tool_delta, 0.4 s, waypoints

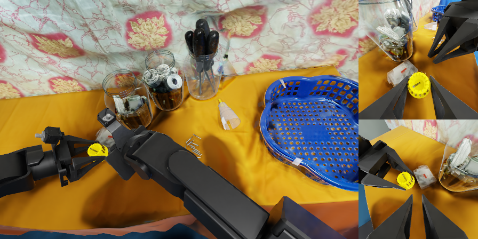R -190 412 197, -68 62 38, 58 15 80, 19. L -255 428 202, 76 47 46, 52 -1 -85, 45. Camera 488, -9 83 55, 99 10 0

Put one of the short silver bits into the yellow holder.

R466528474471476532505 L500500500500500500488
